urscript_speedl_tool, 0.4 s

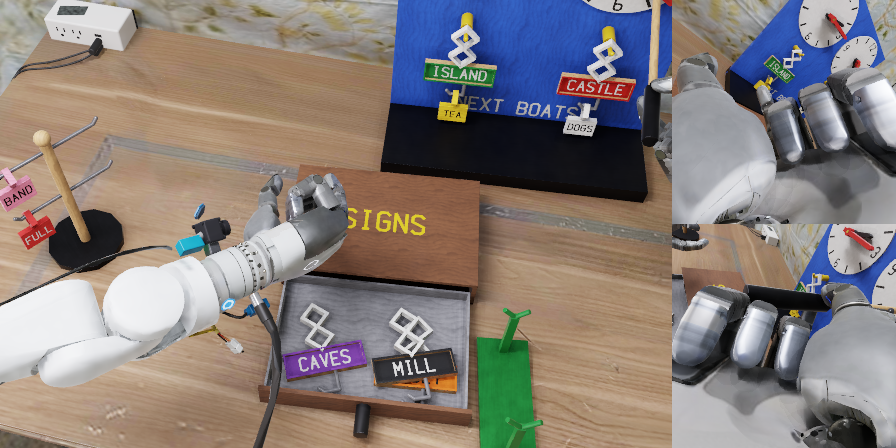R 339 580 615, -68 -14 72, 25 -97 4, 11, tips -38 -150 230, -39 -172 232, -15 -140 134, 6 -140 130, 26 -146 123. L -41 714 607, -5 0 100, 100 0 5, 50, tips -46 141 226, -46 203 228, -16 156 126, 5 157 121, 24 162 112. Camera 883, 0 80 60, 100 0 0

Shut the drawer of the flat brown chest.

speedl(in_tool([0.002, 0.000, 0.001, 0.00, 0.00, 0.00]), a=5) # right
rq_move(255) # right
set_thumb([0.000, 0.000, 0.000]) # right
set_index([0.000, 0.000, 0.000]) # right
set_middle([0.000, 0.000, 0.000]) # right
set_ring([0.000, 0.000, 0.000]) # right
set_little([0.000, 0.000, 0.000]) # right
speedl(in_tool([0.000, 0.000, 0.000, 0.00, 0.00, 0.00]), a=5) # left
rq_move(114) # left
set_thumb([0.000, 0.000, 0.000]) # left
set_index([0.000, 0.000, 0.000]) # left
set_middle([0.000, 0.000, 0.000]) # left
set_ring([0.000, 0.000, 0.000]) # left
set_little([0.000, 0.000, 0.000]) # left
